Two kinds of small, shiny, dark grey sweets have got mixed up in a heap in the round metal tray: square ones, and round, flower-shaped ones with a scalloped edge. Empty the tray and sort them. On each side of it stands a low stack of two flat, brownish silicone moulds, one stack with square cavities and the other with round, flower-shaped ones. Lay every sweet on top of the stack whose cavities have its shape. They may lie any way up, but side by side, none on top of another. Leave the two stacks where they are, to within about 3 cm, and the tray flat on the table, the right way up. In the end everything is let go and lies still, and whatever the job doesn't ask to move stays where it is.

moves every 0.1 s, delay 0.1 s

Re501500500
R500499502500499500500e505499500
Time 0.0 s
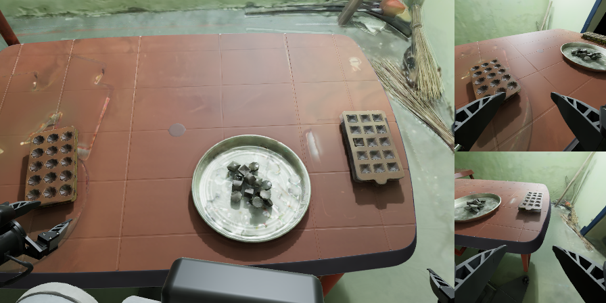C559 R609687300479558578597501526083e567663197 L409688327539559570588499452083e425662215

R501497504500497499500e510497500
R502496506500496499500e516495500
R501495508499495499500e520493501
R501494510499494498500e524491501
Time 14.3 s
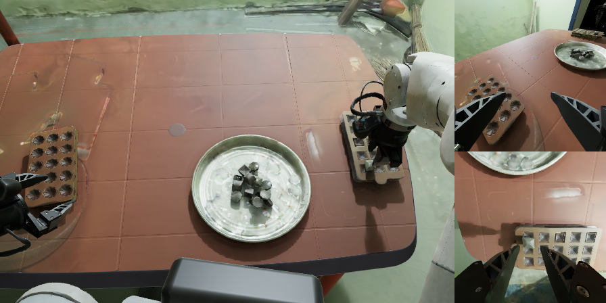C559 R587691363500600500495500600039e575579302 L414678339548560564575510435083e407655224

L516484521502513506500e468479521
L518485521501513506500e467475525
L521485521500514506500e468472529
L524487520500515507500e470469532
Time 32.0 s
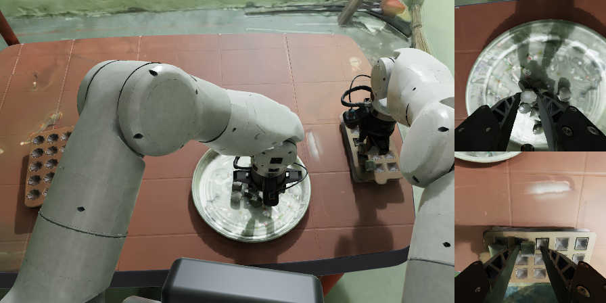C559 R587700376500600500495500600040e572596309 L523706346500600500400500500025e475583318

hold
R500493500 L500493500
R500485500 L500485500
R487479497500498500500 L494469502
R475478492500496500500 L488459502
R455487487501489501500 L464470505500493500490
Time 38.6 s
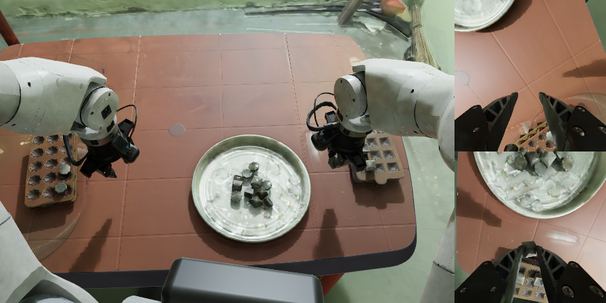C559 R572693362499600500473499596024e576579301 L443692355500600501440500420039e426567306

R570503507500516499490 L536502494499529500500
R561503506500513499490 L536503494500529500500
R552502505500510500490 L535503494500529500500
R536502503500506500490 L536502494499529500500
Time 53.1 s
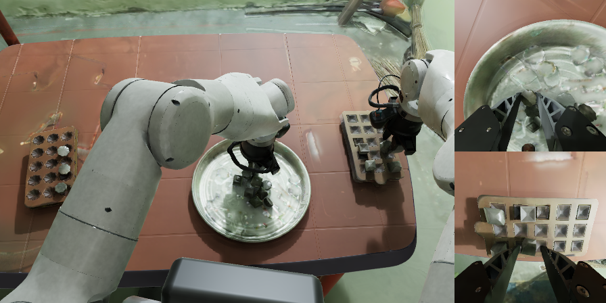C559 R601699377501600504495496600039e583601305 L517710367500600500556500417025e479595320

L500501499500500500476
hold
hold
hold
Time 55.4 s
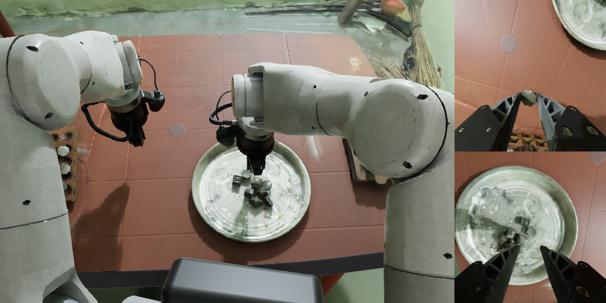C559 R513695360500600501496499600039e551584309 L439694377500600499531499405024e441578318

R483514496 L432501512501506500490
R495509499 L432501511501506500490
R498503500 L432500512501505501490
L442499511501504501490
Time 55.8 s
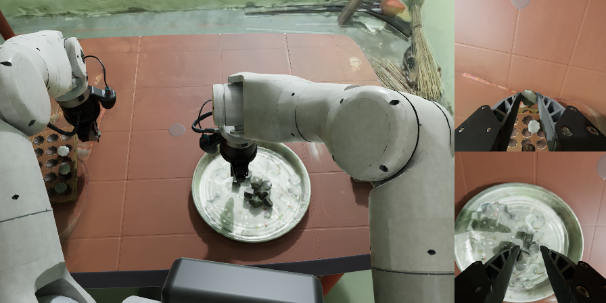C559 R509698359500600501496499600039e547587309 L413696381501600499522499402024e431585319

L450499510501503501490
L466498508
L476498506
L489498504
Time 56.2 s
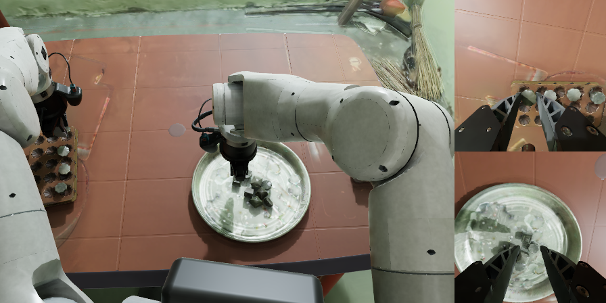C559 R509698359500600501496499600039e547587310 L398696384501600499519499402024e425593319

L495498502
L499498502
L499498502
L499498502
L499498502
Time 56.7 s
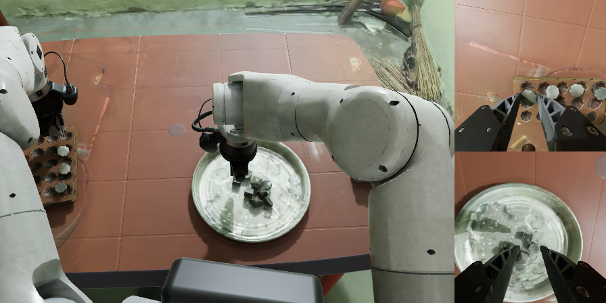C559 R509698359500600501496499600039e547587310 L397696384500600500520500402024e424594319

hold
hold
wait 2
R499507498499505500500 L500506500
R498513496499510500500 L500512500
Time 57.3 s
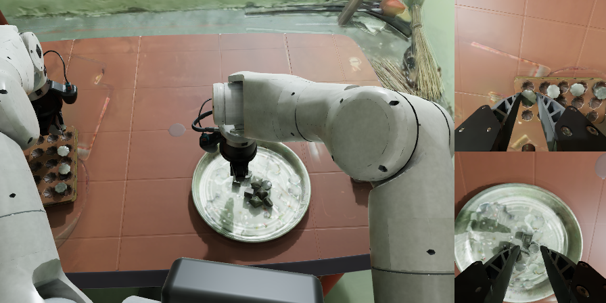C559 R509699359500600500499500600039e547588310 L397696385500600500519500402024e424595319

R498520497500507500500 L500513500
R498522499 L500510501
R499518500 L500507501
R500513501 L500506501
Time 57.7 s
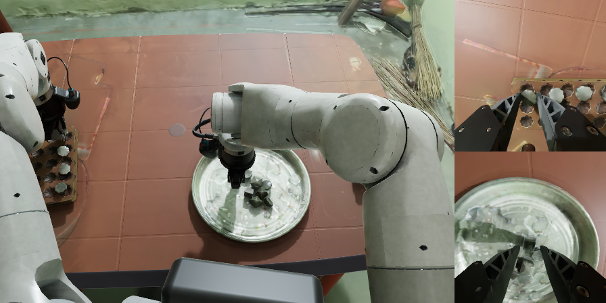C559 R508707357500600499506501600039e547593311 L397701384500600499519499402024e424598320

R500508502 L501503501501500500516
R501507501 L501501501501500500516
R500503501501499500461 L500500500500500500513
R500501501501499500461
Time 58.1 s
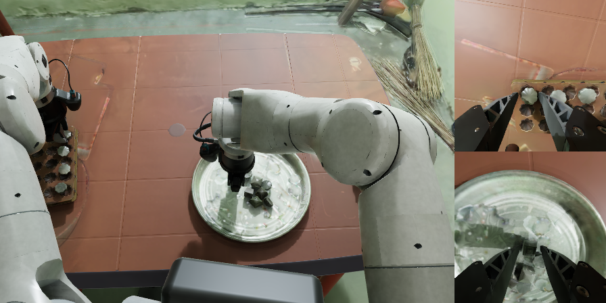C559 R508710358500600499506500600025e546596312 L397701385500600500519500402039e424598320

R500500501501499500475
R500500501500499500476
R500500501500500500476
R500500501500500500476
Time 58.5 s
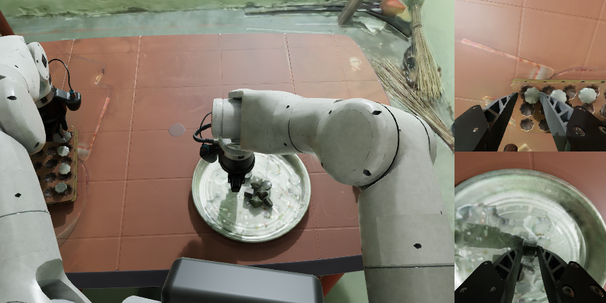C559 R508710358500600500505500600024e546595312 L397701385500600500519500402039e424598320

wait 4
R500492500 L500492500
R500484500 L500484500
R502468502 L512475498
R504457502 L523471495
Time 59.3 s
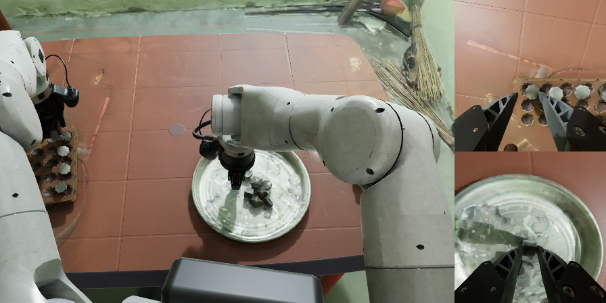C559 R509704358500600499505501600024e548591311 L398696384500600500520500402039e426592319

R525460513502500500490 L544483490500502500500
R546470520503499500490 L559498485500504500500
R562486525504499499490 L568504480498506499500
R564497526504498499490 L568503481499506499500
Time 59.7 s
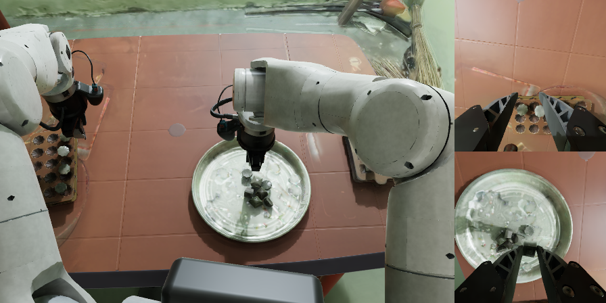C559 R524691365500600503502497600024e556583308 L419691380500600501515501401039e434579317

R565503525503498499490 L568503482499506500500
R565503527503498499490 L568503481499506500500
R566503526503499499490 L568502483499507499500
R566503526504499499490 L567502483499507499500
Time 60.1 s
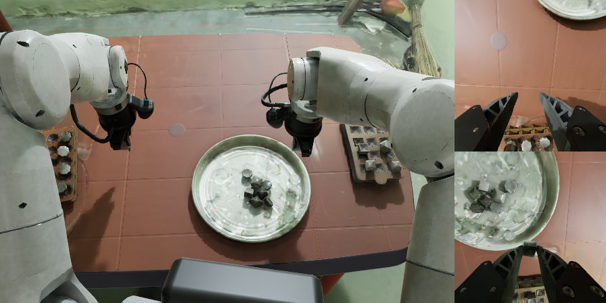C559 R551692375501600508498492600024e566585307 L447692372500600500506500400039e445572315

R566503526504499499490 L567502484500507500500
R565503526503499498490 L567502483500508500500
R557502523e509522504 L567502483500508500500
R548502520502500499490 L567502484500507500500
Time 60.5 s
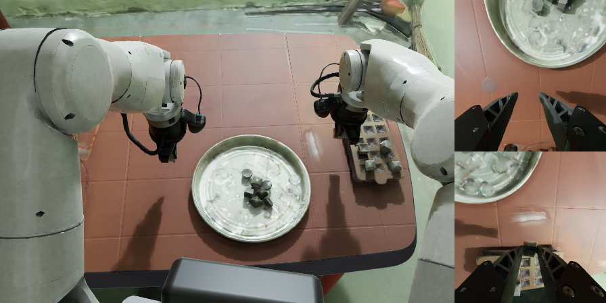C559 R576693385503599512495488599024e573592307 L475693366500600500496500400039e458571314

R534502514 L567502484500506500500e527504499
R524502508 L566503485500506500500e527507500
R510501504 L557502488500505499500
R505500501 L548501490500503499500
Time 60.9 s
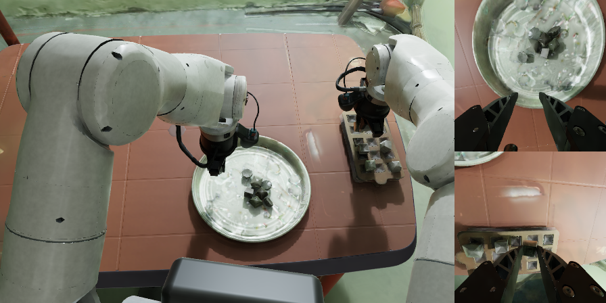C559 R586694389503599514495487599024e574598308 L501694358500600500487500401039e469572313

L532500494
L523500495
L510500498
L505500499
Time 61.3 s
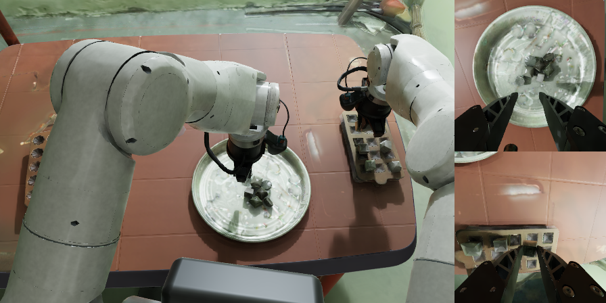C559 R586694389503599514495487599024e575598308 L511694356500600500487500401039e474574313

hold
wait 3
R500506500 L507503498500497500500
R500512500 L513505498500494500500
R499514501 L523508497500485500500
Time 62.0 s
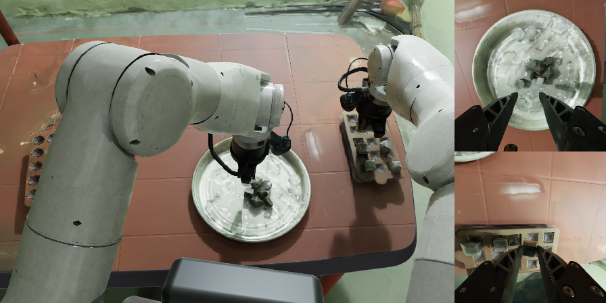C559 R586696388503599513495487599024e575599309 L513695355500600500491500400039e476576314

R499512501 L529510497500476500500
R499508502 L529518496500478500500e506526511
R498506501 L525523498501481500500e505530512
R498503501501499500516 L514524498500490499500
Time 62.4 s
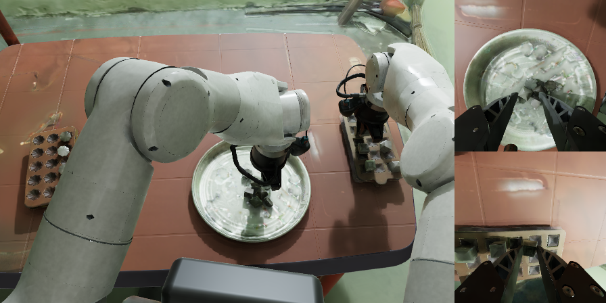C559 R586699388503599513495487599024e574602309 L524703354500600500524500403039e479584316

R498502501501499500516 L505520500
R499500501500500500513 L499515502
L499511502
L499508503
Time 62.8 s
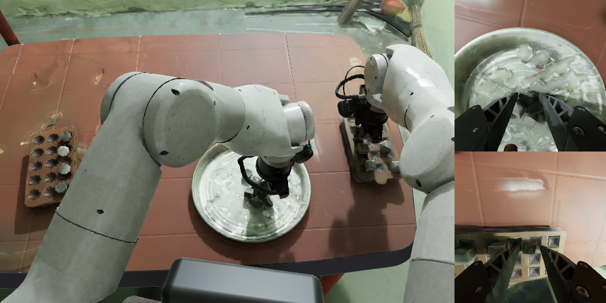C559 R587700388504599514495487599039e574602309 L526709353500600500526500403039e481590318

R498501501 L499506502
L499503502500500500461
L499501502500500500461
L499500502501500501475
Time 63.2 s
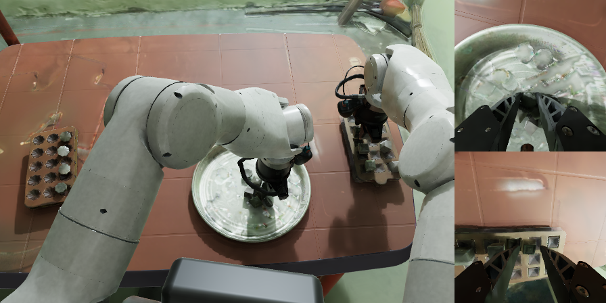C559 R586700389503599514494487599039e574603309 L526711353501600499526499403025e481592318

L498500501501500501475
L499500501500500500475
hold
hold
